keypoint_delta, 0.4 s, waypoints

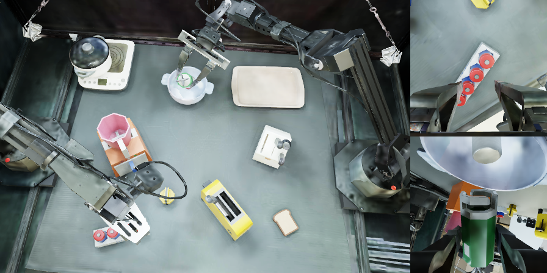R -40 756 515, -54 48 -69, 84 27 -47, 38. L -172 771 133, 0 100 -1, 73 -1 -68, 41. Camera 877, 2 91 41, 100 -2 0

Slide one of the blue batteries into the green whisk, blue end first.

R500502500531507481467486516 L492522496502499496500499507
